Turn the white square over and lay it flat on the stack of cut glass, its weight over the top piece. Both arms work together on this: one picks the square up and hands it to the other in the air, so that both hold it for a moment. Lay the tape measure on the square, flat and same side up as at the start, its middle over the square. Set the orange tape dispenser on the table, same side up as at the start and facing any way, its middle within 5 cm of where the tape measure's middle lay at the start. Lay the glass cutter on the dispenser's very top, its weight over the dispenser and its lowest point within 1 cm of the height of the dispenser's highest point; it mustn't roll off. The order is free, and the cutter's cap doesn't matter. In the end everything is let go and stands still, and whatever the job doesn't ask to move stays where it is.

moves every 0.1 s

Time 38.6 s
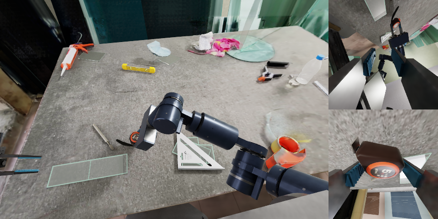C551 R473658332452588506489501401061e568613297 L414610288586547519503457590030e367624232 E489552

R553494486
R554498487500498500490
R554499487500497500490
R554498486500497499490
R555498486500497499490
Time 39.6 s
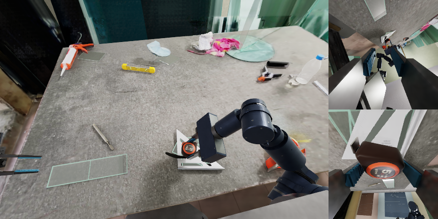C551 R526655319453588500499500400061e606629285 L414610288586547519504457590030e367624232 E489552

R514500496
R503500499
hold
hold
R499510501
R497520502501500500490
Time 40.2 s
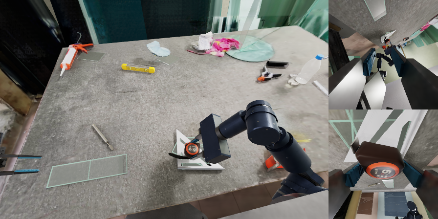C551 R529657318452588501499501400061e609629283 L414610288586547519504457590030e367624232 E489552

R499516501
R500509500
R500506501
R500505500
R500503500500500500524
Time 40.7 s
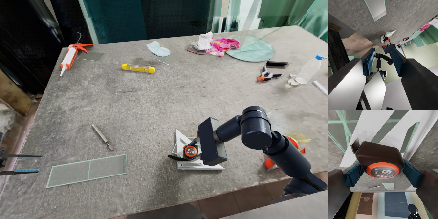C551 R528662318452588501499501400065e610630280 L414610288586547519504457590030e367624232 E489552

R500500500500500500524
R501500500500500500515
hold
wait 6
R508485500
R516470500
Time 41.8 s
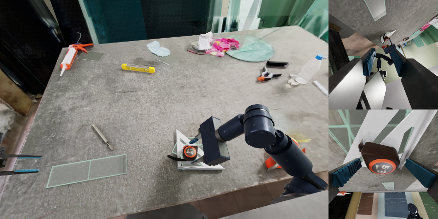C551 R531659318452588501499501400084e612630281 L414610288586547519504457590030e367624232 E489552

R530465500501499500495
R542465498501498499494
R552479498500497498500
R559493498500496497500
R560497498500497497500e535495487
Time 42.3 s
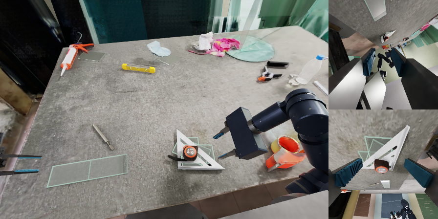C551 R557647318455589499504501400080e626625283 L414610288586547519504457590030e367624232 E489552

R561498499500497497500e535493484
R560499497500496498500
R561499497500497497500
R560498497500497497500
R561498498500497497500
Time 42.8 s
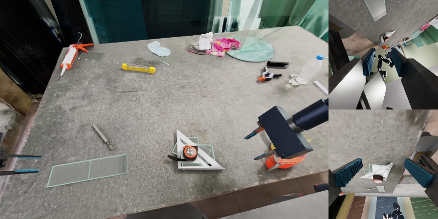C551 R586646317459591497512502401080e643621275 L414610288586547519504457590030e366624232 E489552

R560499497500497497500e538477478
R560498497500497497500e537475477
R562498497500497497500
R561498496500497498500
R557498497499497498500
